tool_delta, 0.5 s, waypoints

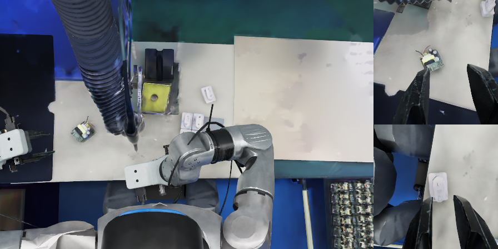R -16 789 -29, -33 94 -6, -18 0 98, 19. L -249 735 32, 74 65 19, 27 -1 -96, 34. Camera 857, 8 99 10, 100 -8 0

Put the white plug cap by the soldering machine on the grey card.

R492494546500500501514 L500500500500500500501
